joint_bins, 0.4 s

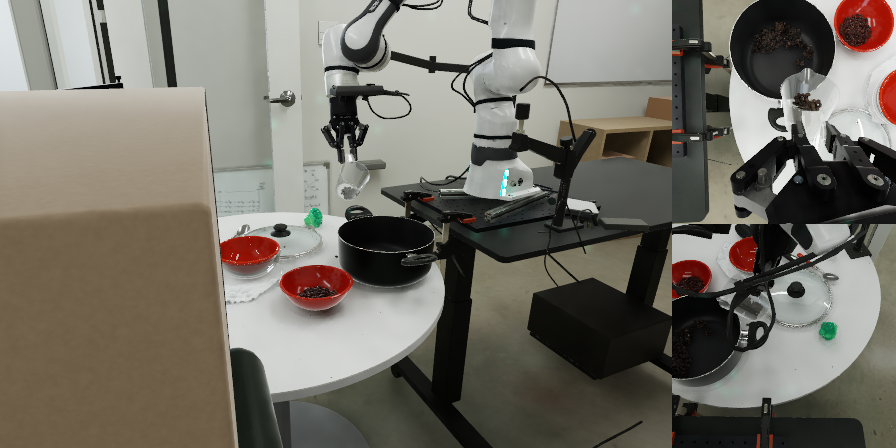R joints -14 -3 -7 -148 28 137 51, 409 -96 260, 4 32 -95, 100 -4 3, 26. Camera 932 1039 552, -37 -86 -36, -92 39 0

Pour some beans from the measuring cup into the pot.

107 151 109 150 151 92 91 0
